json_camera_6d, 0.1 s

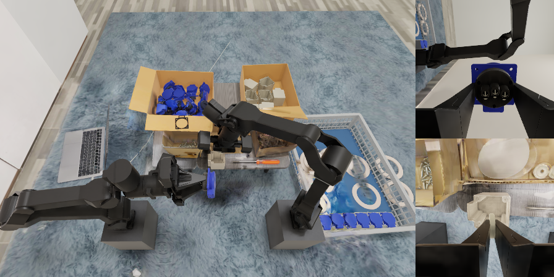R 46 45 826, -18 45 88, 98 9 16, 3. L -14 111 570, 100 -8 -5, -9 -54 -83, 38. Camera 822, 0 -55 -84
{"right": {"position": [0.046, 0.045, 0.826], "rotation": [0.005, -0.891, 0.455, 0.983, 0.088, 0.162], "gripper": 0.003}, "left": {"position": [-0.014, 0.111, 0.570], "rotation": [-0.038, -0.836, 0.548, -0.086, -0.544, -0.835], "gripper": 0.038}}

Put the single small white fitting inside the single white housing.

{"right": {"position": [0.043, 0.047, 0.826], "rotation": [0.012, -0.890, 0.456, 0.982, 0.097, 0.164], "gripper": 0.000}, "left": {"position": [-0.014, 0.111, 0.570], "rotation": [-0.038, -0.836, 0.547, -0.085, -0.543, -0.835], "gripper": 0.031}}
